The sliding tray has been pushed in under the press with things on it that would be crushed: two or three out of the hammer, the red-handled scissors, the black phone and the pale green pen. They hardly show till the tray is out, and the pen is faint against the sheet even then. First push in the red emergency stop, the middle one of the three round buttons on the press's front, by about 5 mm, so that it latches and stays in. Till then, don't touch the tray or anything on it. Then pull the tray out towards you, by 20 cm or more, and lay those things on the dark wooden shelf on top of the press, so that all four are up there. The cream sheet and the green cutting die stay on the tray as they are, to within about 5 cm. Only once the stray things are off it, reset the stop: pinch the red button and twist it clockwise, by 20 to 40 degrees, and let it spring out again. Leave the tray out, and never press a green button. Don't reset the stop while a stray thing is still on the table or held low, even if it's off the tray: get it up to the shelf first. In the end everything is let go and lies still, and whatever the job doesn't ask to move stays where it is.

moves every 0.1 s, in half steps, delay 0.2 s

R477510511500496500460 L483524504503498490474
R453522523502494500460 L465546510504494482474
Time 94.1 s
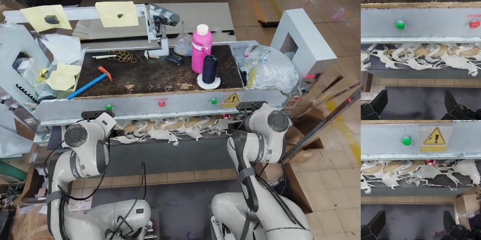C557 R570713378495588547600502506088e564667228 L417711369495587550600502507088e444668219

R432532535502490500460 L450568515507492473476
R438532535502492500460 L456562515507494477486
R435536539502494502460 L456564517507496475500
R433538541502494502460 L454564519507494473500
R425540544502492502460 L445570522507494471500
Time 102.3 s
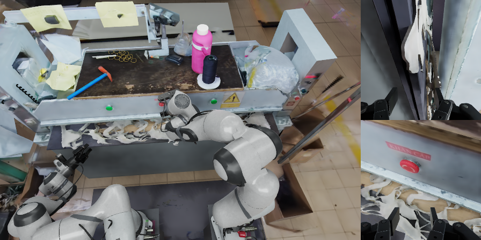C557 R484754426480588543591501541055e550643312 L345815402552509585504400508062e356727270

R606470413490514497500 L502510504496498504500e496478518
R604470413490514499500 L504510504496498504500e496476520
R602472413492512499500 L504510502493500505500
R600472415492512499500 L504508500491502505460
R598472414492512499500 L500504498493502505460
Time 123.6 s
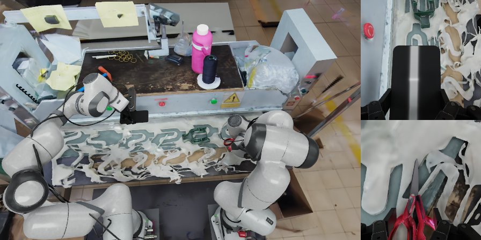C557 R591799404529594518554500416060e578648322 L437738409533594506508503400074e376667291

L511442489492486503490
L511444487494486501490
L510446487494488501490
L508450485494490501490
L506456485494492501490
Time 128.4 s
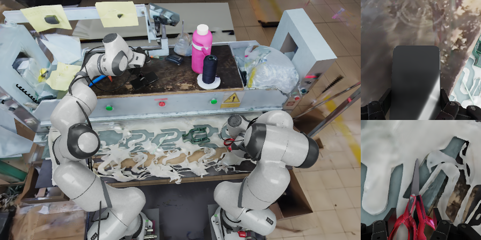C557 R591799404529594519554500416060e578648322 L448725462527595517553500415074e405667333

L507532531502494500490
L507532531502492500490
L506532533502492500490
L508530533504494500490
L509524531504494500490
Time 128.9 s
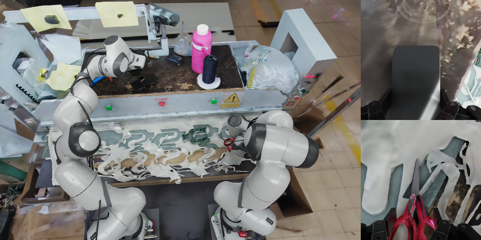C557 R591799404529594519554500416060e578648322 L448729463527595515553498415074e404670335

L509520527504494500490
L507516525504494502490
L505514525504494502490
L505514525504494502490
L505514525504494502490
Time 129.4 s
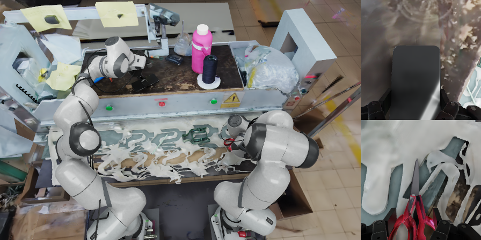C557 R591799404529594519554500416060e578648322 L448731464527595515554498416074e404671336

L508512521
L506510515
L503504508
L498500504
L496496502
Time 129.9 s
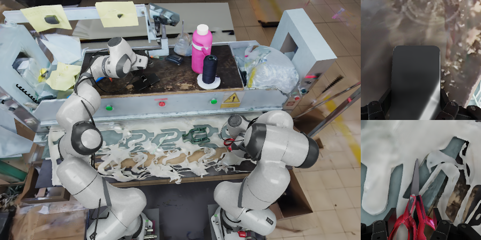C557 R591799404529594519554500416060e578648322 L449732467525595517556500417074e405672338

L498496498
L498498496
L500500496
L500500496
L500500496
L500500496
L500500496
L500500496
R505518507 L500506496
R512536515500504500500 L500512496
R516552518 L500514496
R520564522 L500516496
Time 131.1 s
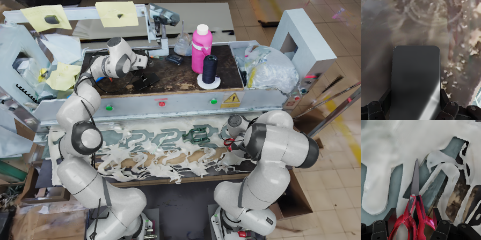C557 R591799404529594519554500416060e578648322 L449732468526595518556500417074e405673338

R517562524 L498512498
R513556524 L496510500
R509542523 L496508502500500498515
R505530523 L496508502502500498515
R504520521 L496508502502500498515
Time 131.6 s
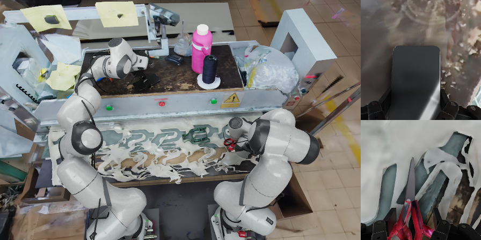C557 R594807404528594518553500415060e583652328 L449733467525595517556500417074e405673338

R502514518 L496508500500500500509
R502512516 L495480491
R502512514 L493448487
R501512512 L490418483
R501510508 L490422481
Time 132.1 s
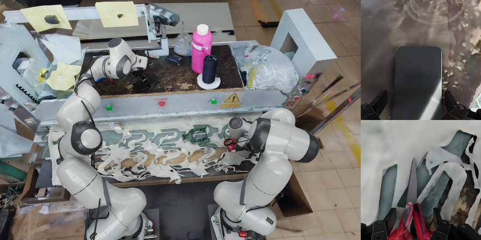C557 R594808406528594518552500415060e584654330 L449733468526595518556501417089e405672338

R502506504500500498460 L493430451496498502460
R502502500500500500460 L502444426494496501460
R502502500500500500460 L505452400492494501460
R496500496500500502460 L502472414492494503464
R495502493500500504463 L503486406491492505474
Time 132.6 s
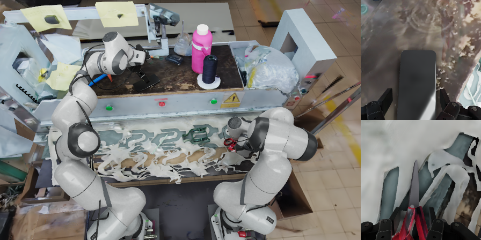C557 R595809407530594518552500415042e583655331 L448721465527594520557502418071e404668334

R493502493500500504467 L509500400491490505483
R493502493500500504467 L516506389493490505493e492440407
R493502493500500504467 L510508407495490506500e497450419
R493502493 L509510404495490506500
R493502493 L511514403495488506500
